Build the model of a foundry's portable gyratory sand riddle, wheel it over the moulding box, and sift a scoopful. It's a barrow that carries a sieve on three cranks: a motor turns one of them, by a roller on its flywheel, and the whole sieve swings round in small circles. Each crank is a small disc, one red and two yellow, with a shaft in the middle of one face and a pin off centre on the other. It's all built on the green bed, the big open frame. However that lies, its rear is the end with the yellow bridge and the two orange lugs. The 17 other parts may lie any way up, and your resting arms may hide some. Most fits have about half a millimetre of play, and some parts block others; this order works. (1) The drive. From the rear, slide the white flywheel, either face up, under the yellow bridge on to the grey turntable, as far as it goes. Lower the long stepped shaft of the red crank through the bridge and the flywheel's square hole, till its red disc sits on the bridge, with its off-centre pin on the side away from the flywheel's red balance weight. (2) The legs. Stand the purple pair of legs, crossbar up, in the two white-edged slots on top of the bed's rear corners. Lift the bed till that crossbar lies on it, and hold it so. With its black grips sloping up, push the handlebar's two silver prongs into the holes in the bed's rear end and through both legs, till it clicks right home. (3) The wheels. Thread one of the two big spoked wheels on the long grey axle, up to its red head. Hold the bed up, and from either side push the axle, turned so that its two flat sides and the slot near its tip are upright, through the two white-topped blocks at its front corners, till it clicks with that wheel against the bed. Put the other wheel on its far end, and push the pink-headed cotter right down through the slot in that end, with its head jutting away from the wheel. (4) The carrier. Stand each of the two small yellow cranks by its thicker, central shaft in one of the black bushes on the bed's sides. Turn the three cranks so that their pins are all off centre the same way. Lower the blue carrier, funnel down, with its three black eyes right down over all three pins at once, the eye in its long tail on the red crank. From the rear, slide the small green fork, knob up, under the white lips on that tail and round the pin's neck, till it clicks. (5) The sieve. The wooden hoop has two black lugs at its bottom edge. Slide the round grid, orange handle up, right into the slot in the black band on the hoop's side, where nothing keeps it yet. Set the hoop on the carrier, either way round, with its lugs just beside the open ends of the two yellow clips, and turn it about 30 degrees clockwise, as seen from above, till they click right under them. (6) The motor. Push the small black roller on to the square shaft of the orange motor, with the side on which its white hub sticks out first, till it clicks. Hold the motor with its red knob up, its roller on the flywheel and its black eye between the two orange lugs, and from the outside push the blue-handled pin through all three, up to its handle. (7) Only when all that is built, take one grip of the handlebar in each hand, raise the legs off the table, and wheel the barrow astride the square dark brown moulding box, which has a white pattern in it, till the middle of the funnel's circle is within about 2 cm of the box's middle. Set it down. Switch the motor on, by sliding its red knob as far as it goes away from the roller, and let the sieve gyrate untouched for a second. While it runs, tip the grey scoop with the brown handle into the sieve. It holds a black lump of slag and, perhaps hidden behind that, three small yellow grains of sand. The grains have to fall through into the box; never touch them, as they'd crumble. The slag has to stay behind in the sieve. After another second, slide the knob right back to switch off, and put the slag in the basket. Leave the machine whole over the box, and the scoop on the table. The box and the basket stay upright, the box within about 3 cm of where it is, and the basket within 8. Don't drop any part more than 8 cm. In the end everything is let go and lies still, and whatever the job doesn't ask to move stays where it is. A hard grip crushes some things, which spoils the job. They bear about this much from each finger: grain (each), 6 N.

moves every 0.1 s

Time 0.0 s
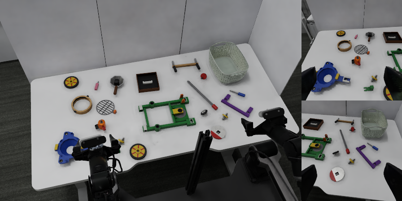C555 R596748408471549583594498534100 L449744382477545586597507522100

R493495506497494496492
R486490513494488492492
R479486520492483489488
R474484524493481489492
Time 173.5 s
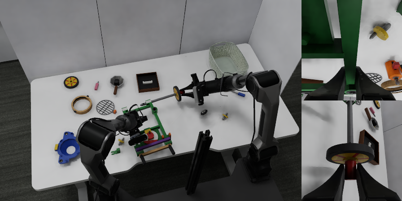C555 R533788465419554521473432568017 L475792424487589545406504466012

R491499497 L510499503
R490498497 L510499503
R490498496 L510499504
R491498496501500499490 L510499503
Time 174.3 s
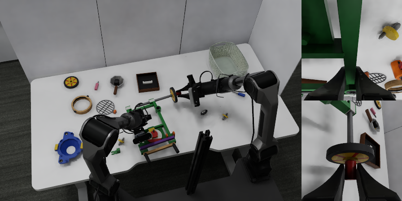C555 R530789464420555522473432568017 L479792425486589544406502466012

R494497497 L508498502
R494497497 L508498502
R494497497 L507498502
R494497497 L507498502
R494497497 L507498502
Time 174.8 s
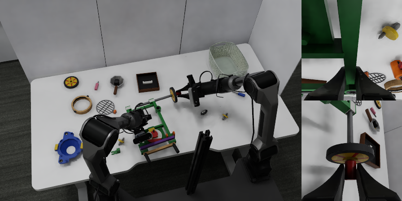C555 R529789464420555523473432568017 L479792425486589544406502466012

R494497497 L507498502
R495497497 L507498503
R495497497 L507498503501502498490
R495496497 L507498503502502498490
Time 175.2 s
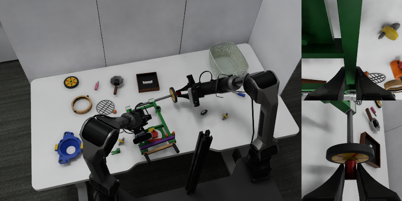C555 R529789464420556523473432568017 L479792425486589544406502465012

R497497498 L504498501501501499490
R499498499500500500490 L501499500
R500498499 L500499500500500499490
hold
R499498499
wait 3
R500500501500498502490 L500499500
R500502504501497503490 L499500499
R500502504501497503490 L500500500
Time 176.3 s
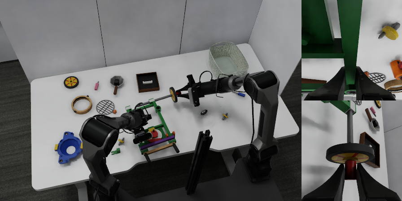C555 R529789464420555523473432568017 L479792425486589544406502465012

R499501503501497502490 L501500500
R498501502 L501501500
R497501502 L502500500
R497501501 L503500500
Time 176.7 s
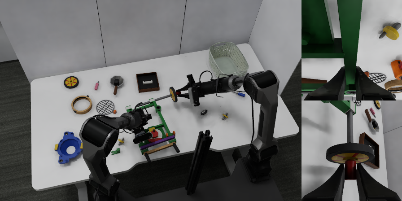C555 R529789464419555523473431567017 L480792425486589544406503466012

R497502501 L503501500
R495502500 L504501500
R493503499 L505501501
R492503499 L505501501
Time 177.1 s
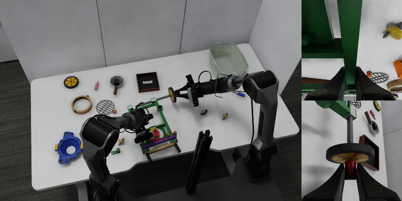C555 R528788464419554522472431567017 L481791426488588545406504467012

R494503500 L503502501
R497504501 L500502500
R499504502 L498502499
R499504502 L498502498
R499504502 L498502498
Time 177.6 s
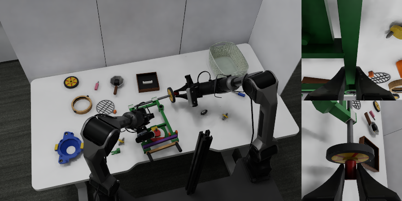C555 R527788463419554522473431567017 L482791426488588545406504467012

R499504502 L498502499
R499503502 L498502499
R500502502
hold
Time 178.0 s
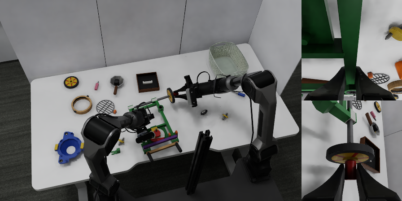C555 R526789463418554521472431567017 L482792426487589544406503466012

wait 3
L500499500
L501499499
L502499500500499501490
L503499500
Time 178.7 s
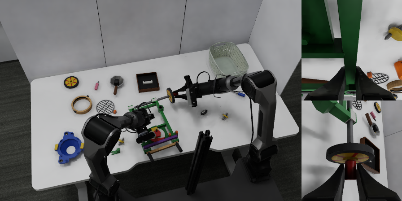C555 R526789463418554521472431567017 L482792426486589544406502465012

L503499500
L502500501
L501500501
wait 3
L502500501
L503499501
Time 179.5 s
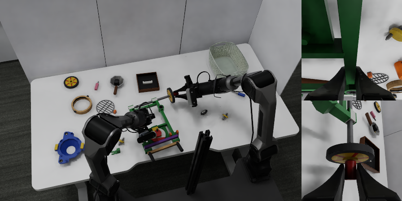C555 R526789464418554521472431567017 L483792426485589544407502464012

L505499502
L507499502
L505500502
L503500501
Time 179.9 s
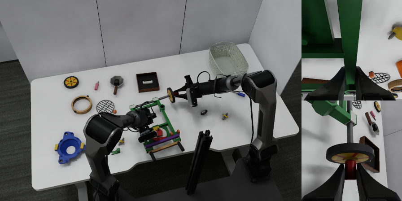C555 R527789464418554521472431566017 L484791427485589544407502464012

L503500500
L502500500
L502500500
L502500500
L502500500
L502500500
L502500500
L502500500
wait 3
R497499497499499501490 L505498502500502499490
R494498494499497501490 L509497504501504498490
R492497492499496502490 L512496505502505497490
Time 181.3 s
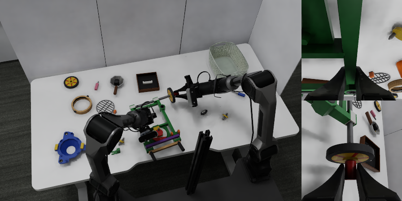C555 R527789464419554521472431567016 L484792427485589544407501464012

R490496490500495502490 L516495506503506496490
R485496488500495502490 L520495508503506496490
R481496487500495502490 L524494510503506496490
R477496485500495503490 L528494511503506496490
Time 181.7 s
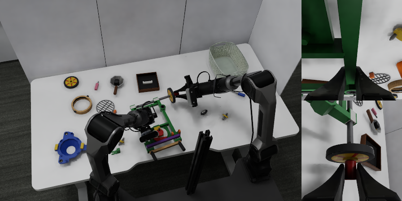C555 R527790464420555522472432567016 L485792427484589543407501464012

R472494482500495504490 L531493512503506496490
R468492479500493505490 L534493513504507495490
R465489476500492506490 L537492514504508494490
R465486474500490507490 L536492514505509493490
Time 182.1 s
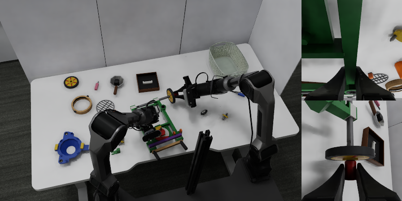C555 R527794466424560527472433569016 L486793427478589540408496460012

R466483473500489509490 L535491514505510492490
R467481472500488510490 L534490514506510491490
R469481473500488510490 L530491512505510492490
R470481474500489510490 L527492511505509492490
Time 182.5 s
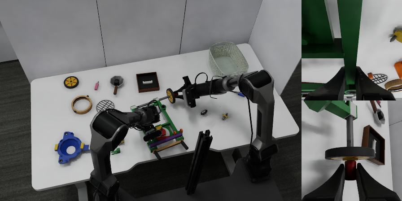C555 R527794467425560528472433569016 L486793427478589540409495459012

R472482475500490510490 L525493511504508492490
R473482477500490509490 L523494510504507493490
R475483478499491509490 L520494509504506494490
R477484479499492509490 L518495508503506494490
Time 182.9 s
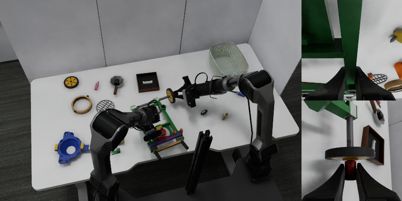C555 R526794467425560528471433568016 L486793427478589540409495459012

R476484479499492509490 L519495508503506494490
R476483479499491509490 L519495509503506494490
R476484479499491509490 L519495509503506494490
R476484479498492509490 L519495509504506494490
R476484479499492509490 L519495509504506494490
R476484479499492509490 L519495509503506494490
R476484479499491509490 L519495508503506494490
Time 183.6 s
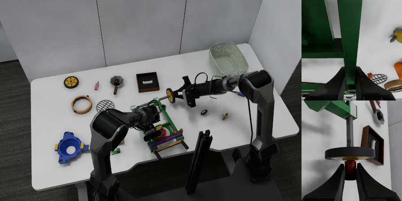C555 R526794467425560528471432568016 L486793427478589540409495459012

R476484479498491509490 L519495508503506494490
R481487483499493507490 L515496507503505495490
R485489486499495506490 L512496506502504496490
R487491489499496505490 L510497505502503497490
R487491489499495505490 L510497505502503497490
R489492491500496504490 L509497504502503497490
R491493492500497503490 L507497503501503498490
R493494494500498502490 L506498502
R495496496 L504498501501502498490
R497497497500499501490 L503498501501501499490
R498497498 L502499501
R497497498 L502498501
R497497498 L502498501
R497497498 L502499500
R497497498 L502499501
R497497498 L502499501
R498497498 L502499501
R498497498 L502499501
R498498498 L502499500
R498498498 L502499500
R498498499 L502499501
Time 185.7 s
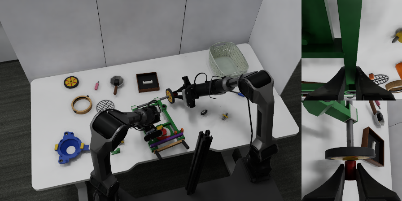C555 R526794466425560527472433568016 L487793427479589540409497459012

hold
hold
R500499501501500500524
R500499501501500500524
R501499501501500500517
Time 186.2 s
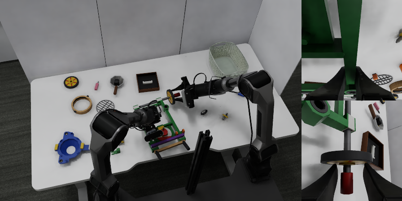C555 R524793465423558526472432568038 L489793427481589541407498462012

R505502504501502498500 L494499499499497502490
R506503505502502497500 L492499499499496502490
R506503505501502498500 L492500499499497502490
R506503504501502498500 L494500499499497501490
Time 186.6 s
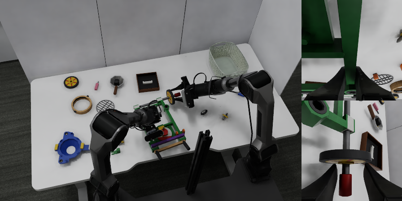C555 R524792465423558526471432567038 L489792427481589541407498462012

R511503505 L495500499
R518503508 L497500499
R520503508
R518503504
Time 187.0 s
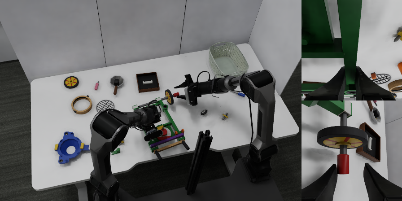C555 R529793469425559530473431567038 L488792427480589541408497461012

R513502500
R508502497
R506502496
R506502496
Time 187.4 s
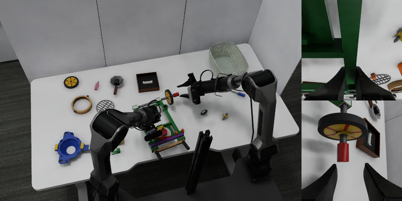C555 R532793471425559530473431567038 L488792427480589540408497461012

R507502497
R508503497
R508502497
R505502496
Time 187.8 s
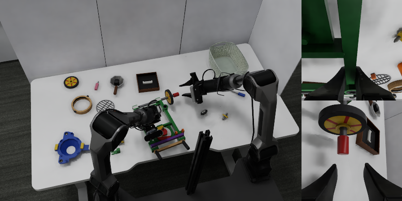C555 R535793472425559530473431567038 L488792427480589540408497461012

R502502495
R500502494
R500502494
R500502494
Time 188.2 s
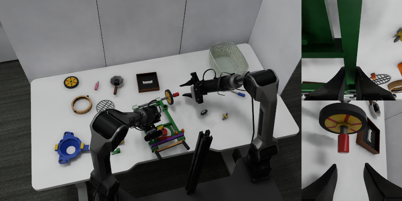C555 R535793472425559530472431567038 L488792427480589540408497461012

R500502494
R500502495
R500502496
R500502498
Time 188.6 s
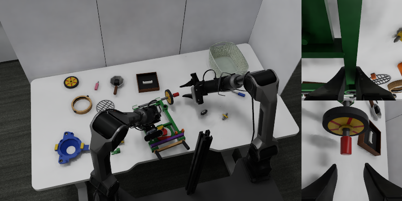C555 R535793471424558528472431567038 L488792427480589540408497461012

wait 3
R500503499
R501506498
R501505498500500500461
R500504500500500500461
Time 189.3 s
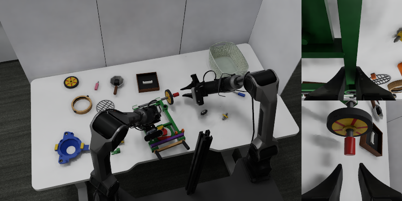C555 R536794470424559527471431567012 L488792427480589540408497461012

R500503501499501500477
R500503501
R500503501
R500503501
R500503501
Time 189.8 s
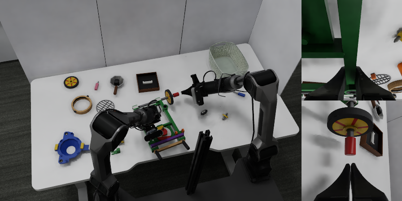C555 R536794470424559527471432567000 L488792427480589540408497461012

R496502499
R491501497
R488500496
R487501494
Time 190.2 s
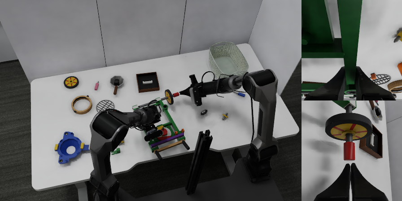C555 R533794469423558527473432568000 L488792427480589540408497461012

R487502495
R487502495
R486502493
R485501492
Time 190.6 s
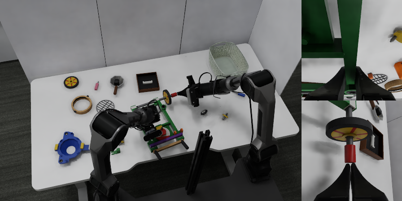C555 R531794468424559529474433569000 L486792427478589539409495459012

R483500491 L503500501
R481500489501497499500 L503500501
R482500491 L503500501
R482499491 L503500501
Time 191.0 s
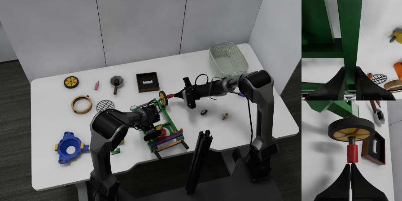C555 R526795466425560528473433569000 L486792427478589539409495459012

R482498492 L503500501
R481498492502498500500 L502500501
R481497493502498500500 L502500501
R481497494502498500500
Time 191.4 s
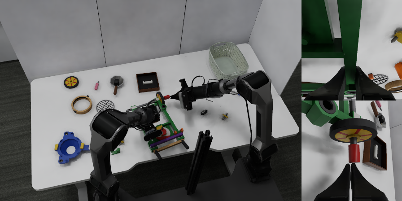C555 R522795464425560528473433569000 L487792427479589539409496459012

R481497493502498500500
R480497492502497500500
R484496494502497500500
R488496495502497501500
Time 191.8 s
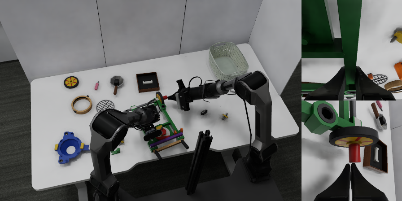C555 R520795463426561529473433569000 L486793427478589539409496459012

R496496498502497501526
R502496500502497501526
R505496502502497501517
R504496501502496501500
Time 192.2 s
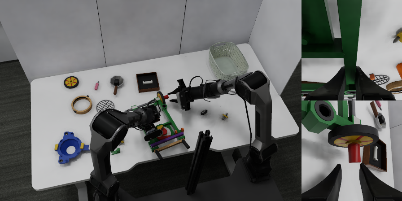C555 R521795464425560529473433569026 L488792427480589540408498460012

R504497500502496501509 L498500499
R505497500501497501509 L496500498
R507498501 L494501498
R508499501 L494501498
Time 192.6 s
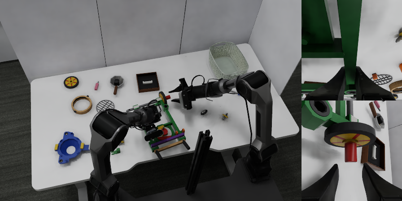C555 R523795465424559528473432568034 L488792427481589541408498462012

R508499501 L495501498
R508499501 L495501499
R505498500 L496500499
R502498499 L497500499
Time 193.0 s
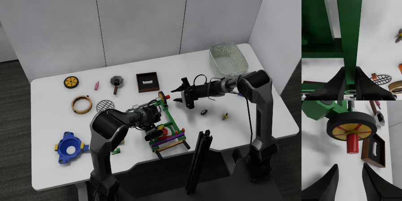C555 R525795466424559528473432568034 L488792427481589540408498461012

R500498498 L497501499
R500497498 L498501500
R500498498
R500498498
R500497499
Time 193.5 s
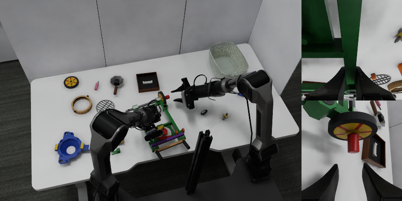C555 R525795465424559528472432568034 L488792427480589540408498460012

R500498499
R500497500
R500497500
R500498501
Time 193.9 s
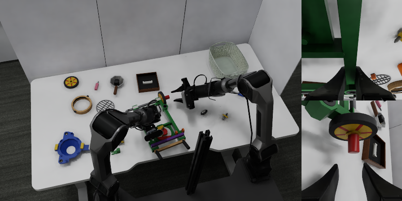C555 R525795465424559527471432568034 L488792427480589540408498460012

R500499500
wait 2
R509496503500505499500 L506504513501501500490
R518492505499510498500 L511508527502501500490
R526490508498514497500 L516510537503502500490
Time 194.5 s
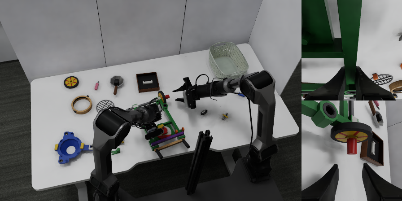C555 R528792465425559530474432569034 L488794431478589540408496460012

R521494508498512497500 L514506529503502499490
R522495508498513498500 L516505530504502498490
R525494508498515498500 L518507534504502498490
R529492509498517498500 L521509541504502498490
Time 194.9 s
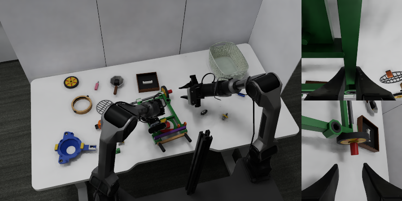C555 R535789467431561539482433572034 L492798441479588543408496461012

R522495508499513498500 L516506530503502498490
R527493509498515498500 L510502517502502498490
R534490510498518498500 L505499507
R528493508498515498500 L505498504
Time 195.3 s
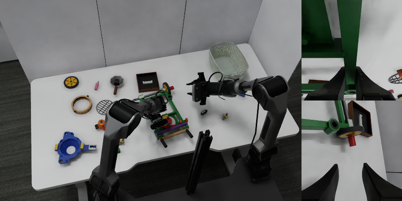C555 R542786469437561547491434574034 L494800446479587544408497461012

R531492509497517499500 L506497504
R536490509497520499500 L506497504
R529493508497517500500 L505498504
R532492508497518500500 L503499502
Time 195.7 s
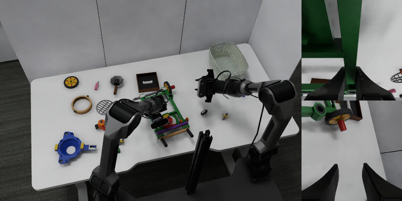C555 R552781472447562558506435575034 L495799447480587545407498462012

R536490509497520501500 L502500501
R529493506497516500500
R531492507497518501500
R535490507496520502500
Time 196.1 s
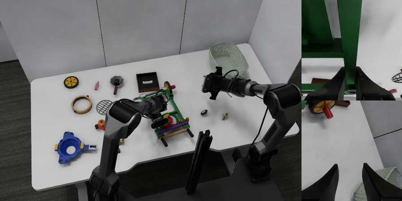C555 R561777474457562566520436574034 L495799447481587545407499463012

R542487509496523503500
R544486509496524504500
R544487509496524504500
R544486509496525504500
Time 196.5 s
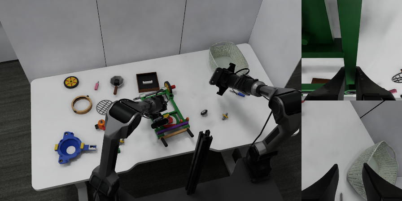C555 R575772476472563573541439568034 L495799447481587545407499463012

R543485509496525505500
R540483510497523506500
R528487508498517505500
R524489507499514504500
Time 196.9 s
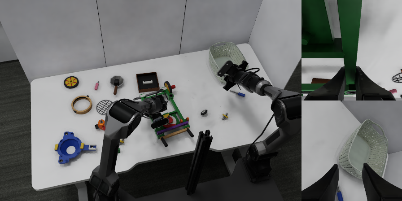C555 R585768479485563576558444559034 L495799447481587545407499463012

R521490506499512503500
R521489506499511503500
R518490505499510503500
R514492504499508502500
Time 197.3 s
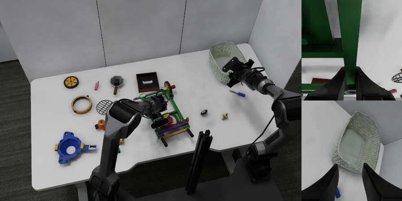C555 R592766480492564577567446552034 L495799447481587545407499463012

R509495503499505501500 L500503500
R505496502499503501500 L500506500
R503497502 L500508500
R502497502 L500506499
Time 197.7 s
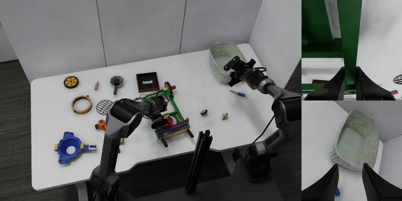C555 R593765480493564576568447550034 L496800448481587545407499463012

R502497502 L499507499
R502497502 L498508498
R501498502 L498507498
L498505497
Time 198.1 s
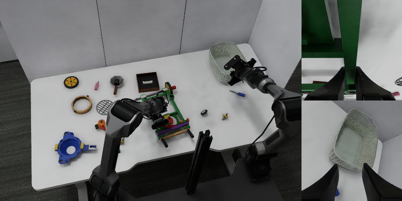C555 R593765481494564576569447550034 L496802448482587546407500463012

L497503497
L497503497
L497504497
L497504496
L497503497
